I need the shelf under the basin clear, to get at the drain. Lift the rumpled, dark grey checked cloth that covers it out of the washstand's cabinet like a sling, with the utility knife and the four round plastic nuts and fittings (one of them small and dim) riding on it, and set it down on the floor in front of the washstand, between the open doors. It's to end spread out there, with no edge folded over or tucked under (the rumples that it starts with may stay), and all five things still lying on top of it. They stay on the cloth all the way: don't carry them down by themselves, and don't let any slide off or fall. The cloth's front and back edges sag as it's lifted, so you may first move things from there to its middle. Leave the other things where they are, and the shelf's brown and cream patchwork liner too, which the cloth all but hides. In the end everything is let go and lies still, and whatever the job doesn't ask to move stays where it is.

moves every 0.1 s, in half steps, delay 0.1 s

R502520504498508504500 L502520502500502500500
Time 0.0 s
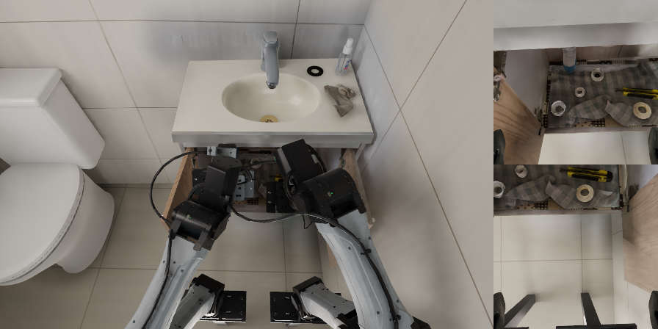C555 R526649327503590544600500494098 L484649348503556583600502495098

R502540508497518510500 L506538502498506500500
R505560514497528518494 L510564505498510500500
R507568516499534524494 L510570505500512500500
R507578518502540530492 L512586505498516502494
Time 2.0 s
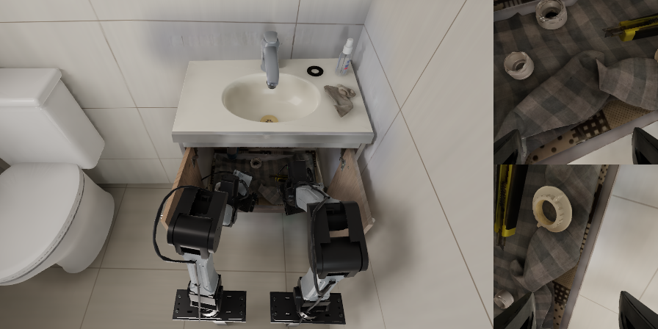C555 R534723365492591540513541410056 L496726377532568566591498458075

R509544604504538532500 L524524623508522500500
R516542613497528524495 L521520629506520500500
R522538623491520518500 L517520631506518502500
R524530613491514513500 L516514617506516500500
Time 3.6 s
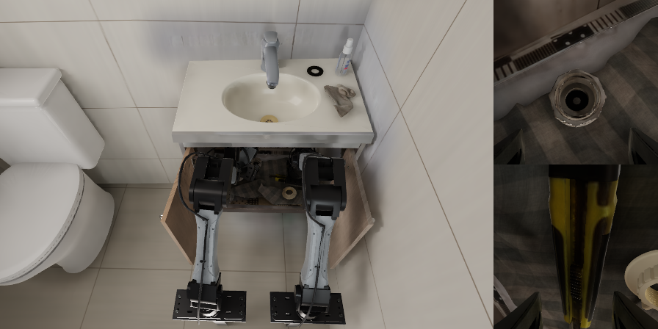C555 R540738397484592535483532407049 L501736414542567561583499444071

L500496506
L500496504
hold
hold
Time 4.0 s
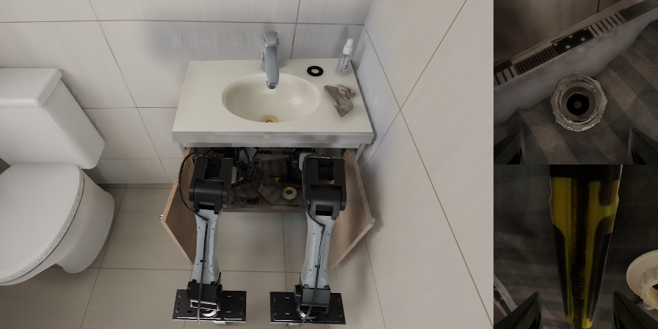C555 R540738397484592535482532407049 L501736414543566562583499444071

hold
R502508502494500504494 L511504515
R502512502490498507494 L519506527
R502516506490498509500 L524508531
R500514504492496508500 L523510523
R498506504496496506500 L521508511
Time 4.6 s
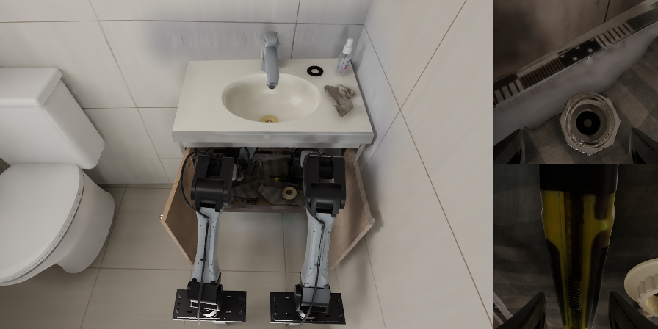C555 R541740398481594529481526405043 L502736420543565563582500443071

R496506502496496506500 L518514505
R496506502496496504500 L514518503494496500500
R496510502496496504500 L514522503494496500500
R498510500496496504500 L514522501494496502500
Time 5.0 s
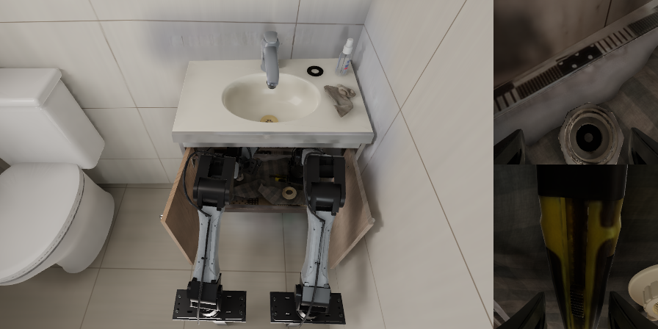C555 R541742398478594527480523405043 L504738422543565562582500443071

R498510500496494504500 L514520503
R498510500496494504500 L514520503
R498506500 L512514501
R498504500 L510512497
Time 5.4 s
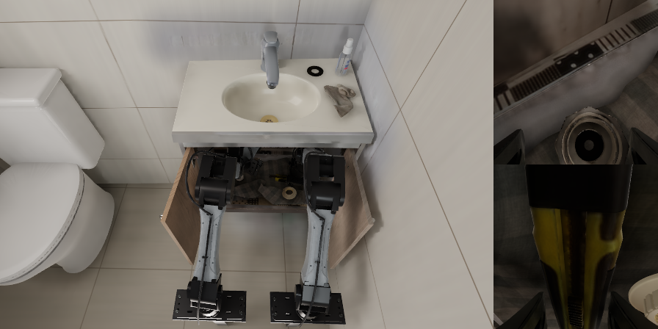C555 R541743398476594524480519404043 L505740423543566562582500443071

L508506498
L508504498
L508504498
L508504498
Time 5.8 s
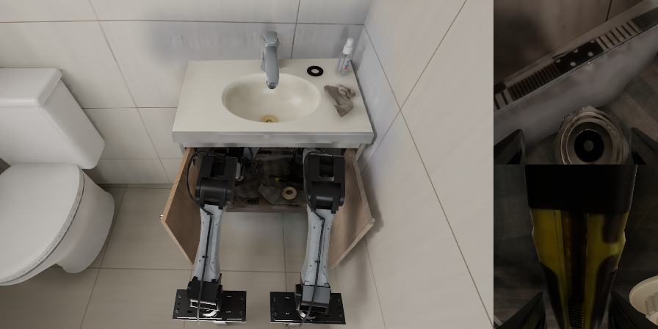C555 R541744398475594524480519404043 L505741423543566562582500443071

L506504498
L504504498
hold
hold
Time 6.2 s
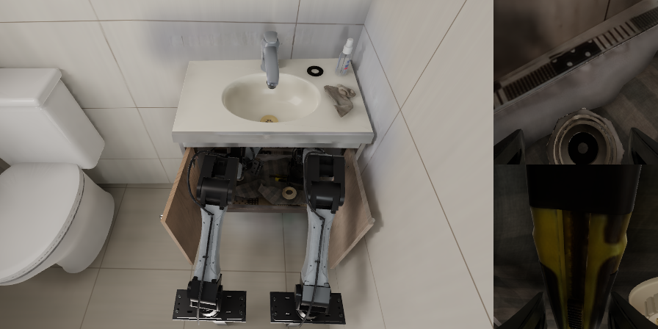C555 R541744398475594524482519404043 L506741423542567562583500444071

hold
hold
hold
R500500500500502500477 L500500500500500500467
R500500500500502500477 L500500500500500500467
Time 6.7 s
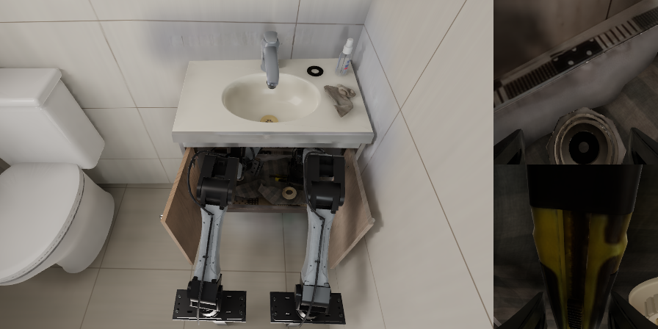C555 R541744398475594524482519404038 L506741423541567562583500444062

R500500500498500500489 L500500500500500500485
R500500498498500500489 L500500500500500500494
R500500500500500500489 L500500500500500498494
R500498502 L500500500500500498494
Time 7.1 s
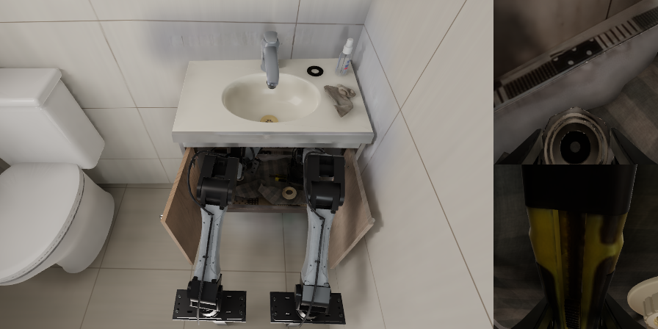C555 R541744398475594523482519403031 L506741422541567562583500444045

R500484506504500500490 L502484504504500498504
R501466512508500500490 L504466508508502498500
R501468512508502500490 L504468508508502498500
R501468510506502500490 L502468508506502498500
R501470510506500500490 L502468508506502498500
R501468510508500500490 L504468508506502498500
R501468512508500498490 L504468508506502498500
R501470510506500500490 L504468508506502498500
R501470510506500500490 L504470508506502498500
R501470512508500498490 L502470508506502498500
R501472512508500500490 L502470508506502498500
R500484504 L502474508506500498500
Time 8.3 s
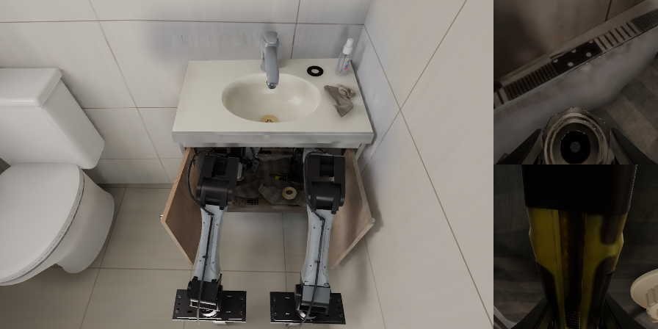C555 R541741399475594525482521404031 L506740423542566562583499444045

L500484504
L500496502
hold
hold
